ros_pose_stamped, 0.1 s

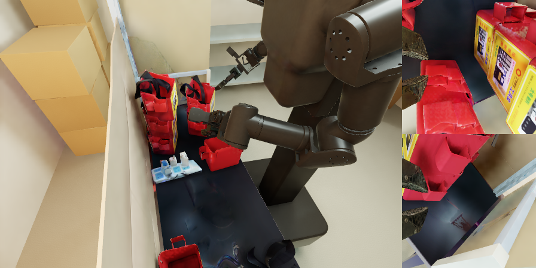R 97 -415 166, 76 4 -65, -35 -82 -45, 24. L 226 -127 162, 21 -66 -72, -33 -75 58, 25. Camera 357 505 784, -13 -68 -72, -98 18 0
right_pose: {position: {x: 0.0973, y: -0.4149, z: 0.1659}, orientation: {x: -0.871, y: 0.262, z: -0.392, w: 0.139}}
right_gripper: {position: 0.0241}
left_pose: {position: {x: 0.2257, y: -0.1267, z: 0.1618}, orientation: {x: 0.920, y: -0.123, z: 0.160, w: 0.335}}
left_gripper: {position: 0.0255}

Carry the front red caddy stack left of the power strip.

right_pose: {position: {x: 0.0997, y: -0.4101, z: 0.1560}, orientation: {x: -0.864, y: 0.277, z: -0.396, w: 0.143}}
right_gripper: {position: 0.0228}
left_pose: {position: {x: 0.2231, y: -0.1321, z: 0.1566}, orientation: {x: 0.918, y: -0.124, z: 0.152, w: 0.344}}
left_gripper: {position: 0.0247}
